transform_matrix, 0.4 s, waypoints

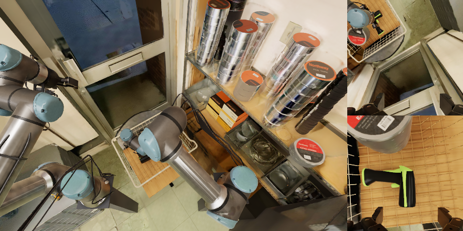R 312 187 -326, 5 -10 -99, -90 -44 0, 87. L 378 418 305, 46 1 -89, 1 100 2, 88. Camera -162 -43 889, 54 -2 -84, -3 -100 0
right matrix: 0.442 -0.896 0.046 0.312 -0.891 -0.445 -0.096 0.187 0.106 0.001 -0.994 -0.326; gripper: 0.087
left matrix: -0.890 0.005 0.455 0.378 0.012 1.000 0.012 0.418 -0.455 0.016 -0.890 0.305; gripper: 0.088

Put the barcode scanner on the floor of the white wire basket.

right matrix: 0.441 -0.896 0.046 0.313 -0.891 -0.443 -0.096 0.187 0.106 0.001 -0.994 -0.325; gripper: 0.088
